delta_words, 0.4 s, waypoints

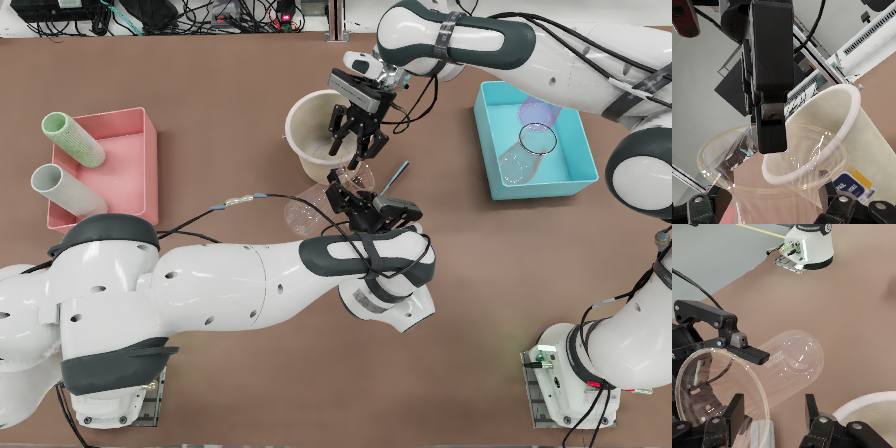R -4 808 458, -44 70 -57, -69 14 71, 53. L -2 830 420, -37 17 91, 70 70 16, 71. Camera 1057, -2 94 35, 100 2 0

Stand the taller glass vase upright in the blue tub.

R right 0 tipaway 0 close 52 L right 0 tipaway 0 close 40
